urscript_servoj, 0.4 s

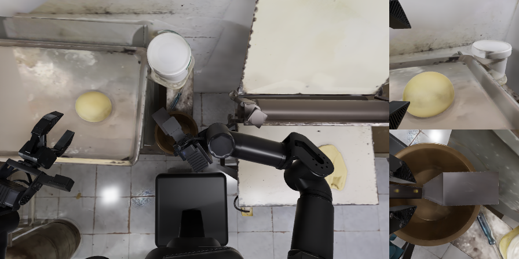R joints -61 -25 79 -106 -127 48 -75, 349 42 62, 23 17 -96, 59 -81 0, 36. L joints 60 52 58 -126 -20 -19 -26, 408 398 263, 84 -30 -44, -41 17 -90, 103. Camera 302 7 931, 11 -2 -99, 0 -100 2
servoj([-1.0697, -0.4367, 1.3758, -1.8488, -2.2133, 0.8426, -1.3008]) # right
rq_move(167) # right
servoj([1.0436, 0.9056, 1.0189, -2.1987, -0.3423, -0.3257, -0.4468]) # left
rq_move(0) # left

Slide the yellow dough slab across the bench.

servoj([-1.1077, -0.4449, 1.4210, -1.8567, -2.2194, 0.8098, -1.2740]) # right
rq_move(162) # right
servoj([1.0513, 0.8990, 1.0280, -2.2044, -0.3300, -0.3296, -0.4644]) # left
rq_move(1) # left
